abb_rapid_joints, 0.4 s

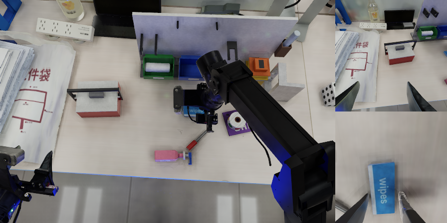R joints 27 133 110 -60 -8 -66, 418 -80 13, 0 18 -98, 100 2 0, 46. L joints 4 27 34 -35 9 5, 235 294 206, 86 -8 -50, -9 -100 1, 68. Camera 162 13 759, 31 1 -95, 5 -100 1
T_ROB_R: MoveAbsJ [26.6,132.9,109.6,-59.9,-8.3,-66.2], vmax, fine, tool0;
T_ROB_R: g_MoveTo 45.6;
T_ROB_L: MoveAbsJ [3.9,27.1,34.5,-35.2,8.5,4.7], vmax, fine, tool0;
T_ROB_L: g_MoveTo 67.5;

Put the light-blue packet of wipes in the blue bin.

T_ROB_R: MoveAbsJ [26.7,132.1,110.9,-61.8,-8.0,-66.3], vmax, fine, tool0;
T_ROB_R: g_MoveTo 20.8;
